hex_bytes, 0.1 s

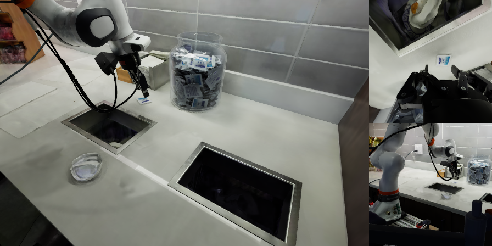R -159 343 648, 21 97 11, -51 1 86, 72. Camera 399, 1 61 79, 100 -2 0

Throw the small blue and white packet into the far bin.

7F97FB88580580C8002B5
